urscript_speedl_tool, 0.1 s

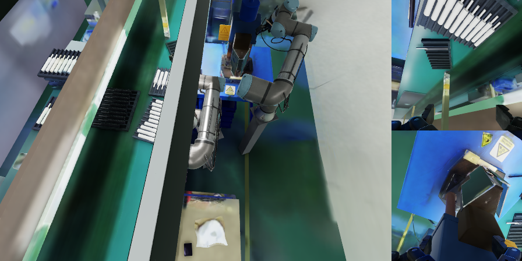R 442 897 1197, -18 88 45, -94 -1 -35, 87. L -102 888 992, -31 54 78, -93 0 -37, 88. Camera 1321, 0 89 46, 100 0 0

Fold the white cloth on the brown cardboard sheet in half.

speedl(in_tool([0.000, 0.000, 0.000, 0.00, 0.00, 0.00]), a=5) # right
rq_move(1) # right
speedl(in_tool([0.141, 0.200, 0.119, -0.57, 0.51, 0.12]), a=5) # left
rq_move(0) # left
